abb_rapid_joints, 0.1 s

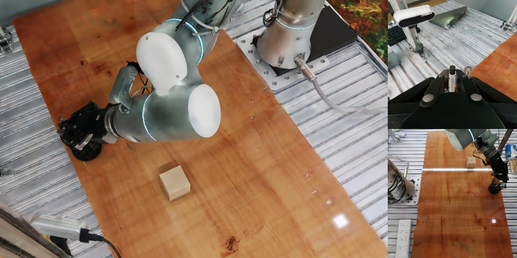R joints 35 -30 -23 127 -99 55 151, 690 16 139, 60 -56 -57, -68 -73 0, 10. Camera 633 544 995, -23 -39 -89, -88 48 2
MoveAbsJ [34.9,-29.6,-23.0,126.9,-98.9,54.9,150.8], vmax, fine, tool0;
g_MoveTo 10.0;

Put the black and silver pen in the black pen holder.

MoveAbsJ [34.9,-29.6,-22.8,126.9,-98.9,54.9,150.8], vmax, fine, tool0;
g_MoveTo 0.5;
